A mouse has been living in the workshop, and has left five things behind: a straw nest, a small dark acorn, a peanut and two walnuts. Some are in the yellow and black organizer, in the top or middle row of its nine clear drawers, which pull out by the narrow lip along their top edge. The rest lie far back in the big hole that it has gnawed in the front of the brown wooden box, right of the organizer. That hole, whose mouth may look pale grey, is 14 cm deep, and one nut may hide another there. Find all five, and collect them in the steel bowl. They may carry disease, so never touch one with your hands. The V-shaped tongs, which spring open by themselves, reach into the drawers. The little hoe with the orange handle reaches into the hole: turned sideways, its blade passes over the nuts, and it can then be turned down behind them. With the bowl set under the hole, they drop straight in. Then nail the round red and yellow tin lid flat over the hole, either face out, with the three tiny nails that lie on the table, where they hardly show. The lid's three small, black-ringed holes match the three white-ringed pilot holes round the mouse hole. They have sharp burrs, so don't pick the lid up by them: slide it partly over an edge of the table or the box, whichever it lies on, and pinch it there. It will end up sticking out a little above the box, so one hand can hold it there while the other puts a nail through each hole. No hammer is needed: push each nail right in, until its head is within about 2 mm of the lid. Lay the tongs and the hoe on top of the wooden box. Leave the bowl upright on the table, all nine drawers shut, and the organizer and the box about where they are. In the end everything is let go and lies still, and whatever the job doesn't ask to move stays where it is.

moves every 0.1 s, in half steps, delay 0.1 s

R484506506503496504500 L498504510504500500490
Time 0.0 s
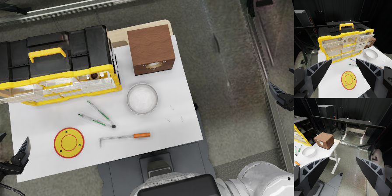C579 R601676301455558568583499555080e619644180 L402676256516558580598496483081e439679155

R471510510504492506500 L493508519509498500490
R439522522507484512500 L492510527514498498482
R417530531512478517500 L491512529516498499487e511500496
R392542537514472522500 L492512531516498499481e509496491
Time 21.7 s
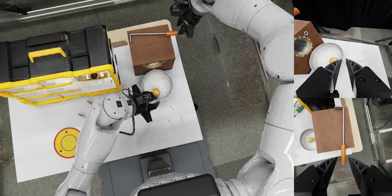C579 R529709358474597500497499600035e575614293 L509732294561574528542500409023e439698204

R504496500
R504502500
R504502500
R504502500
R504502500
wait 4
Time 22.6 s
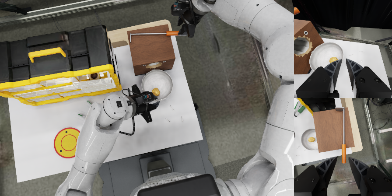C579 R530708358474597500498499600036e575613293 L508732294561574528542500409023e439698204

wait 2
L509512504
L518524509
L530536512
L535542514
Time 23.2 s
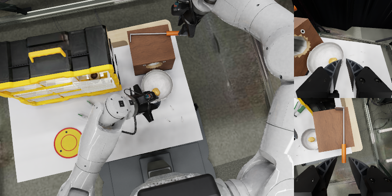C579 R530708358474597500498499600036e576613293 L511737296560574528542500409023e442699204

L530536512
L523526508
L511512505500500500478
L506502501500502500478
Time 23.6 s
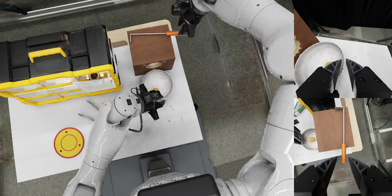C579 R530708358474597500498499600036e576613293 L516743297561574528542500409009e446700206

L502498501500502500491
Le508502497
Le508502497
hold
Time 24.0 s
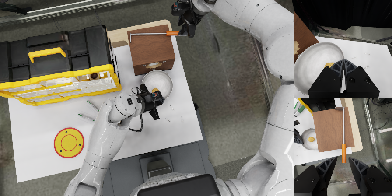C579 R530708358474597500498499600036e576613293 L516743297561575527541500409003e446700206

hold
hold
L492498494
L484498488
L475498479
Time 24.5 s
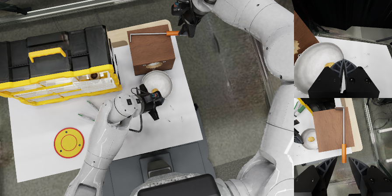C579 R530708358474597500498499600036e576613293 L515743297561575527541500409003e446700205

L472498476
L465498470500496500498
L461498466
L458500462500496500498
